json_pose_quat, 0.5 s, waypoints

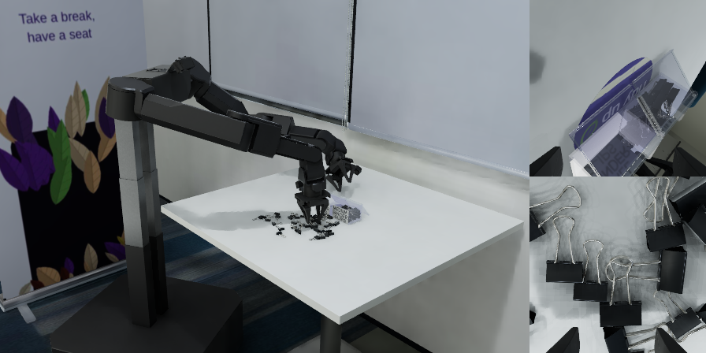R 561 -24 35, 5 6 -100, 74 67 8, 40. L 598 263 58, 40 -72 -56, 62 -24 75, 60. Camera 987 -1670 802, -32 88 -34, 94 34 0
{"right": {"position": [0.561, -0.024, 0.035], "rotation": [0.010, 0.405, 0.914, 0.037], "gripper": 0.040}, "left": {"position": [0.598, 0.263, 0.058], "rotation": [0.468, 0.787, 0.401, 0.017], "gripper": 0.060}}

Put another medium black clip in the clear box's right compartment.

{"right": {"position": [0.563, -0.024, 0.026], "rotation": [0.017, 0.402, 0.915, 0.031]}, "left": {"position": [0.598, 0.264, 0.058], "rotation": [0.467, 0.787, 0.402, 0.018], "gripper": 0.061}}
